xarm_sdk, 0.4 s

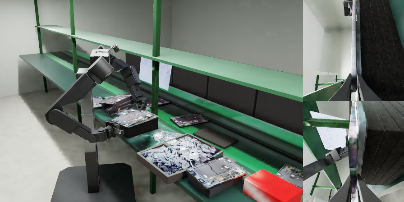R 96 -126 88, 63 78 3, 6 -1 -100, 8. L 249 88 94, -28 -96 0, 5 -2 -100, 8. Camera 95 -1756 842, 13 93 -34, 99 -13 0
right.set_servo_cartesian([95.5, -126.4, 88.5, -88.4, -2.9, -39.0])
right.set_gripper_position(67)
left.set_servo_cartesian([249.0, 87.7, 94.4, -90.0, 3.0, 163.5])
left.set_gripper_position(66)

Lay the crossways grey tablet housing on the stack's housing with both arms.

right.set_servo_cartesian([98.8, -127.7, 84.2, -88.7, -3.1, -39.0])
right.set_gripper_position(0)
left.set_servo_cartesian([253.7, 88.3, 89.3, -90.5, 2.6, 164.2])
left.set_gripper_position(0)
